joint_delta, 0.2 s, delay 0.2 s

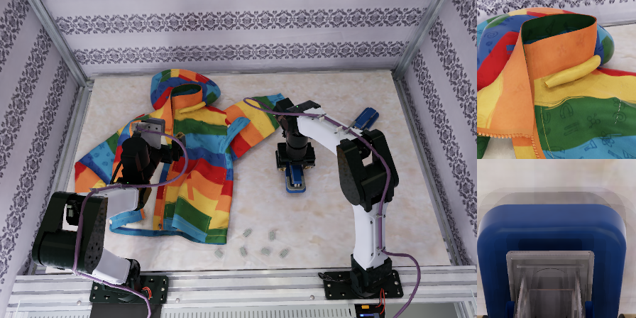R joints 23 119 89 -64 1 23, 342 -156 30, -6 -4 -100, 2 -100 4, 56. L joints -7 87 29 42 4 0, 409 226 132, 93 -22 -29, -23 -97 1, 86. Camera -150 8 953, 49 1 -87, -2 -100 -1

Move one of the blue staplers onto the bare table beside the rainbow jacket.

R496461500495496522484 L493508519501514510499
